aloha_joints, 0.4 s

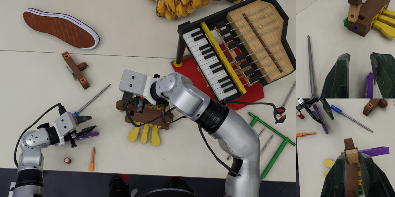R joints -113 -28 68 28 68 59 41, 330 77 198, 13 62 -78, 98 -22 -1, 15. L joints -21 70 -22 23 -48 -9 -67, 294 204 72, 40 -81 -43, -90 -43 -3, 26. Camera 87 38 933, 31 0 -95, -2 -100 0
[-0.375, 1.214, -0.386, 0.406, -0.846, -0.165, -1.161, 0.31, -1.964, -0.496, 1.188, 0.491, 1.182, 1.024, 0.720, 0.19]

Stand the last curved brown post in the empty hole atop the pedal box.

[-0.375, 1.214, -0.387, 0.406, -0.846, -0.165, -1.161, 0.31, -1.967, -0.496, 1.184, 0.480, 1.181, 1.016, 0.706, 0.00]
